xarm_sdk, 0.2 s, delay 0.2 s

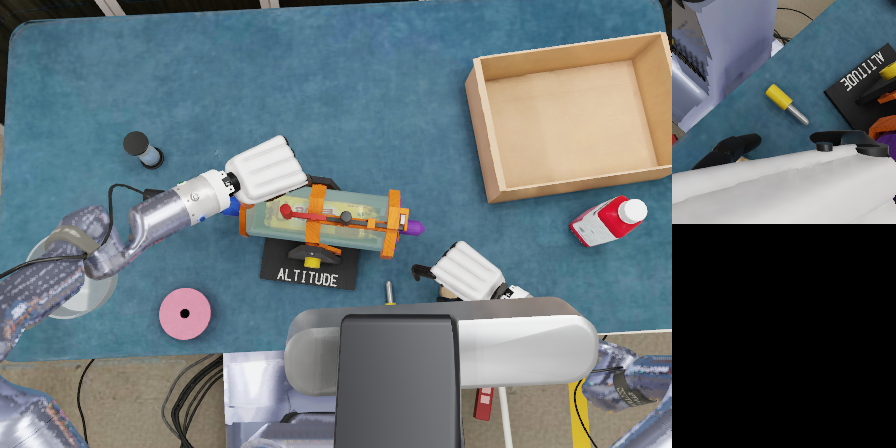R 275 -165 111, -27 53 -80, 71 67 21, 42, tips -31 74 149, -33 130 147, -39 82 102, -49 85 83, -67 89 77. L 433 73 216, -24 -27 -93, 41 -90 16, 0, tips 36 91 134, 42 109 132, 48 81 97, 58 84 76, 74 85 68. Camera 220 1 1124, 17 0 -99, -3 -100 0
right.set_servo_cartesian([274.8, -165.1, 111.1, 165.6, -34.0, 141.4])
right.set_gripper_position(347)
right.move_thumb(-31.4, 74.0, 148.8)
right.move_index(-33.3, 129.6, 147.4)
right.move_middle(-38.5, 81.5, 102.4)
right.move_ring(-49.4, 84.8, 83.4)
right.move_little(-66.6, 88.8, 77.5)
left.set_servo_cartesian([432.9, 72.9, 216.1, 170.3, 19.1, 21.2])
left.set_gripper_position(0)
left.move_thumb(35.8, 90.7, 133.8)
left.move_index(41.5, 108.6, 132.3)
left.move_middle(48.0, 81.4, 96.6)
left.move_ring(57.9, 83.7, 75.9)
left.move_little(74.2, 85.2, 68.4)

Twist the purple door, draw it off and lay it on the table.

right.set_servo_cartesian([319.5, -189.1, 140.2, 171.9, -54.4, 119.8])
right.set_gripper_position(412)
right.move_thumb(-31.4, 74.1, 148.7)
right.move_index(-33.3, 129.5, 147.4)
left.set_servo_cartesian([426.1, 69.3, 213.9, 170.0, 19.8, 20.4])
left.move_index(41.5, 108.5, 132.3)
